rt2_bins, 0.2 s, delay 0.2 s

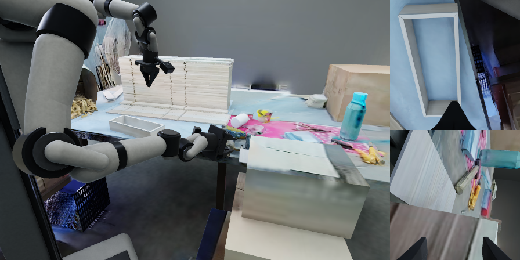R 493 -214 106, 95 3 -32, 32 2 95, 38. L 349 145 261, -8 16 -98, -91 -41 1, 0. Camera 31 -720 440, 49 78 -39, 85 -53 0

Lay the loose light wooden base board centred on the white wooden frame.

0 128 131 123 128 133 130 143 128 128 128 128 128 128 255
